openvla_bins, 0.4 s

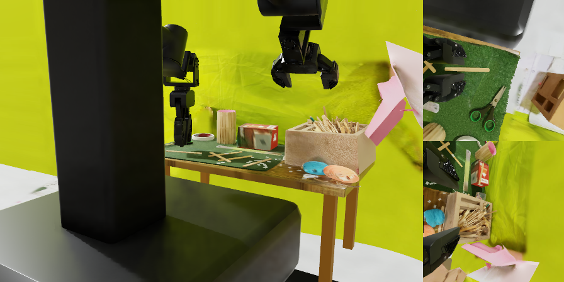R 251 -135 1059, 32 41 85, 91 10 -39, 82. L -89 2 1285, 0 98 21, 29 -21 93, 19. Camera 310, 0 -98 -21

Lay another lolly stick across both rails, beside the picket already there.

128 128 128 128 128 128 255 128 129 128 128 128 128 60
